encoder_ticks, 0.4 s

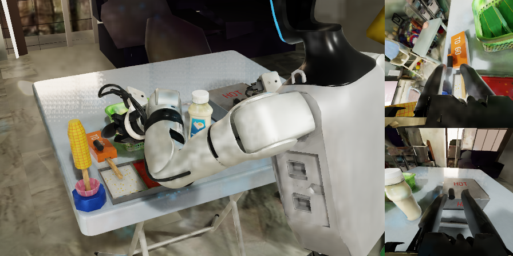R joints -8 -61 38 -25 49 -18 -65, 287 -240 96, 93 -34 -16, -35 -94 1, 36. L joints -64 20 -32 11 -30 70 30, 423 86 86, 81 10 -58, -28 -80 -53, 24. Camera -261 594 571, 58 -66 -48, -75 -66 0
1952,1353,2477,1760,2600,1848,1313,36,1316,2279,1689,2168,1708,2842,2386,24

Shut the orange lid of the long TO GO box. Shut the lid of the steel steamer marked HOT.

2064,1218,2423,1594,2621,1817,1248,78,1423,2301,1704,1873,1682,2876,2453,59
